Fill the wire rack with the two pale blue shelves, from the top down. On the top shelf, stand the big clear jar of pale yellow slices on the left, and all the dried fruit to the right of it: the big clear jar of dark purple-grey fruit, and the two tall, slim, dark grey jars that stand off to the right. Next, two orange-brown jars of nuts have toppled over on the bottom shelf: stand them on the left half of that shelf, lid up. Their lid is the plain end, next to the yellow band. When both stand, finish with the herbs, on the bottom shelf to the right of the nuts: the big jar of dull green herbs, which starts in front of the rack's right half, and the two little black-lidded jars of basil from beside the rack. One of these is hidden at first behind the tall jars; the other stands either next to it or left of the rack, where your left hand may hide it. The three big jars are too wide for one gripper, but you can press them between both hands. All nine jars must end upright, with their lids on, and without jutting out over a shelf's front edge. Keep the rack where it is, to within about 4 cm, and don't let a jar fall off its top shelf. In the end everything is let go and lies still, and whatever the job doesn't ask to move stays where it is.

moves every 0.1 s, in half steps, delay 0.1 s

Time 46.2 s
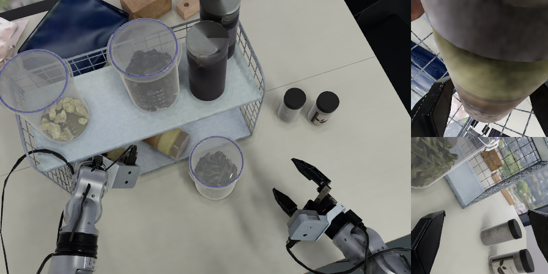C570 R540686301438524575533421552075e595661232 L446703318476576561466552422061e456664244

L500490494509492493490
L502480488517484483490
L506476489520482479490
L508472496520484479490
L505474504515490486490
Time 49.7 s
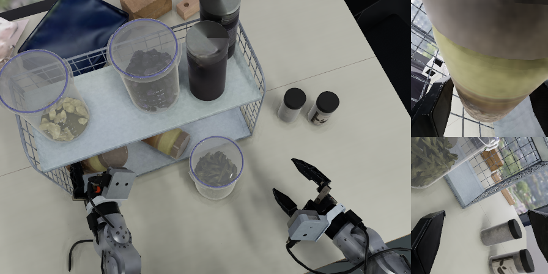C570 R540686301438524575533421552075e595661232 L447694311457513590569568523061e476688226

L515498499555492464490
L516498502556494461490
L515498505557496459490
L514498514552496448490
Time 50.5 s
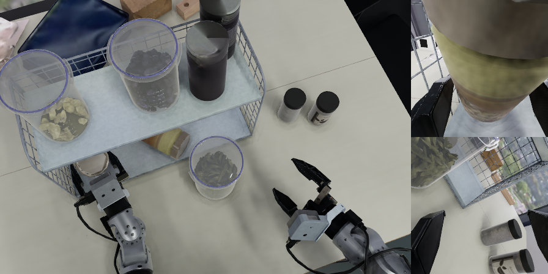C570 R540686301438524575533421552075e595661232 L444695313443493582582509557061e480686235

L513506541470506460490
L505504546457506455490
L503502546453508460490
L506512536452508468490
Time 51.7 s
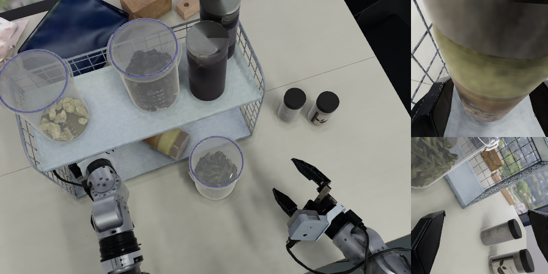C570 R540686301438524575533421552075e595661232 L441700324451549572583500556061e475675247

L514504503499506504490
L512504502499506504490
L508504501
L506504500
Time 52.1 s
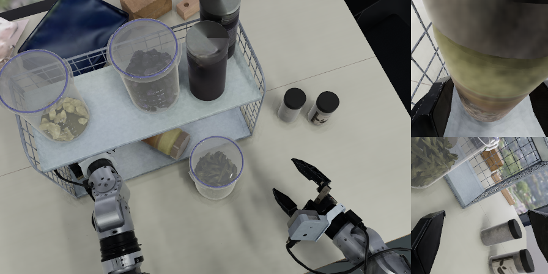C570 R540686301438524575533421552075e595661232 L442700324451549573583501555061e475675247

L504504499
L503504499
L502504501
L502504501
L503504499
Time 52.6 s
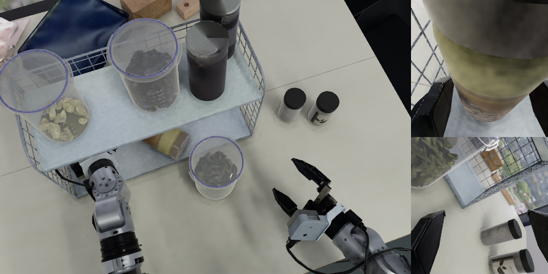C570 R540686301438524575533421552075e595661232 L442700324452548573584501555061e475675247

hold
hold
L500502500498500499514
L500502500498500499514
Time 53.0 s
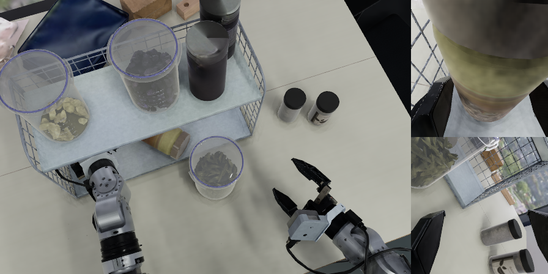C570 R540686301438524575533421552075e595661232 L442700324452550572584502554064e476675247

L499498502502498501510
L494488504506498502500
L495488502
L496492501
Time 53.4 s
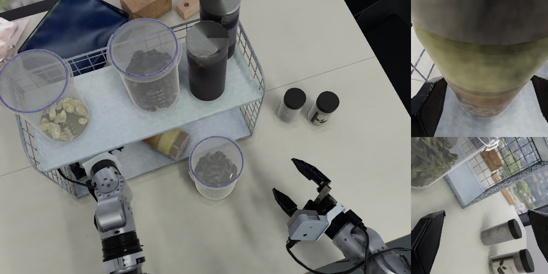C570 R540686301438524575533421552075e595661232 L443701324453550573584501554073e476675247

L496494501
L512494479
L527494454
L540484440501502504500
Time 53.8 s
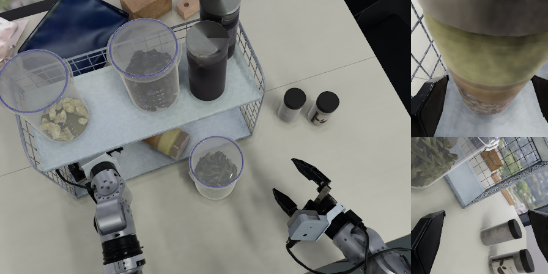C570 R540686301438524575533421552075e595661232 L445702320453551572584501555073e477678245

Re500500500 L528480463502504505500e516530466
Re500500500 L514480486502502505500e499512485
L523488476500504506500
L546504448496518522500
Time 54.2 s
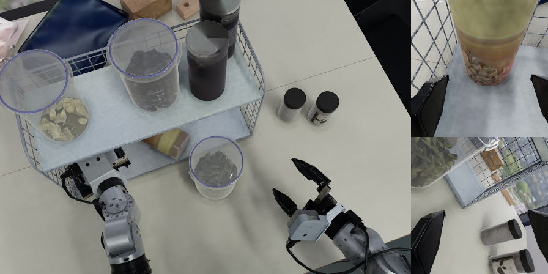C570 R540686301438524575533421552075e595661232 L448699314451549573584504554073e479684236

L558506431494530540500
L559502442492542559500
L555500454493546568500
L544498471488548570500
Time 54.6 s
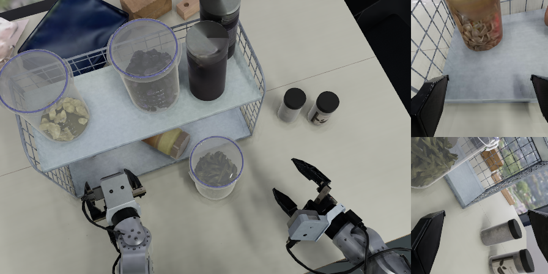C570 R540686301438524575533421552075e595661232 L456703302454540579588533534073e476689224

L532496482484544569500
L510486497476540568500
L495484502470538568500
L478474515466536566500
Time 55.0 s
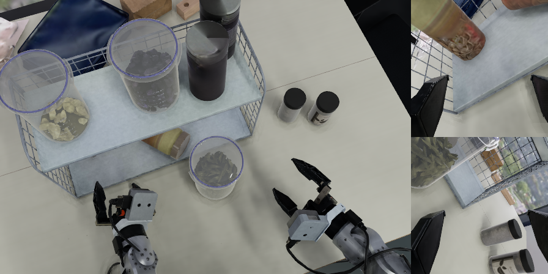C570 R540686301438524575533421552075e595661232 L459700301463532587571570504073e465685220

L467474522462534565500
L470476532459534562500
L477484536457534561500
L490496541458532553500
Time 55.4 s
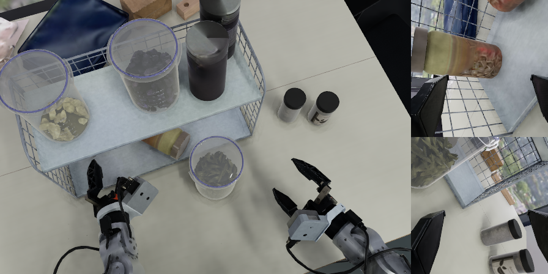C570 R540686301438524575533421552075e595661232 L456694307471539587535589472073e453674229

L497502544459530549500
L513510547459530543500
L518512551462530542500
L529518557461530537500
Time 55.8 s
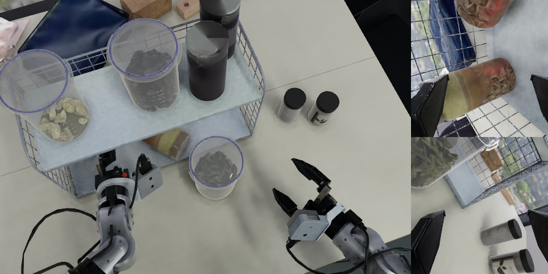C570 R540686301438524575533421552075e595661232 L460694316477553582500584446073e452662241

L538522560459532537500
L532516558463530532500
L524516553468528529500
L510510538478518520500
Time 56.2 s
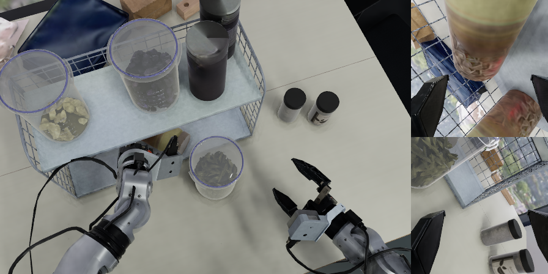C570 R540686301438524575533421552075e595661232 L469698325483565574473569433073e460657251

L501504526485510514500
L490498516492502506500
L492494510
L487492506
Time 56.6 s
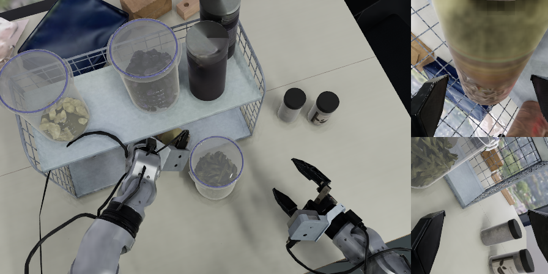C570 R540686301438524575533421552075e595661232 L471700329484571569460559430073e467655256

L492490506503496497500
L492490506503494497500
L492490506503494497500
L494490506503496497500
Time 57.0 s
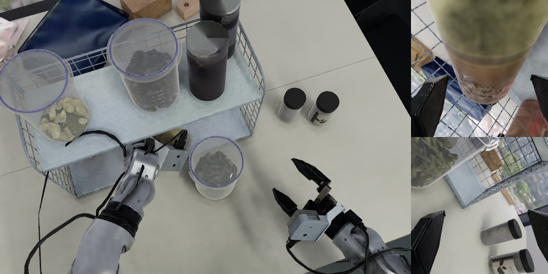C570 R540686301438524575533421552075e595661232 L471700329484571569461559430073e467654256

L497492503
L499496502
hold
hold
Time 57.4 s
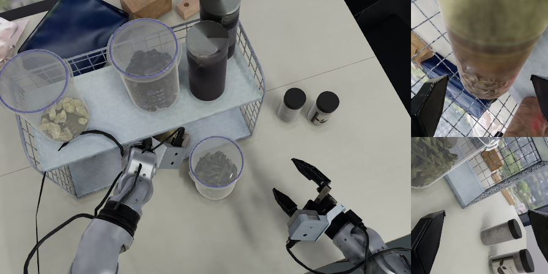C570 R540686301438524575533421552075e595661232 L470699329483570569462560430073e467654256

hold
L507510509500500500506
L513522517500502500506
L509524518
L504520512
